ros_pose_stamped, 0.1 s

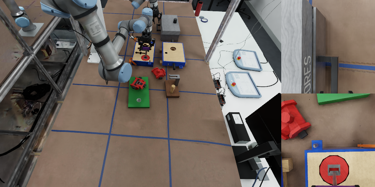R 409 -81 158, 0 0 -100, -100 6 0, 65. L 503 420 116, 24 0 -97, -97 -2 -24, 42. Camera 421 -1147 986, -3 58 -82, 100 6 1
right_pose: {position: {x: 0.4092, y: -0.0808, z: 0.1581}, orientation: {x: 0.685, y: -0.729, z: -0.001, w: 0.002}}
right_gripper: {position: 0.0647}
left_pose: {position: {x: 0.5029, y: 0.4201, z: 0.1162}, orientation: {x: -0.711, y: 0.693, z: -0.085, w: 0.085}}
left_gripper: {position: 0.0420}

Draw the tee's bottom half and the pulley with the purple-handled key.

right_pose: {position: {x: 0.4089, y: -0.0839, z: 0.1540}, orientation: {x: 0.684, y: -0.730, z: -0.001, w: 0.002}}
right_gripper: {position: 0.0241}
left_pose: {position: {x: 0.5030, y: 0.4202, z: 0.1163}, orientation: {x: -0.711, y: 0.693, z: -0.085, w: 0.085}}
left_gripper: {position: 0.0416}
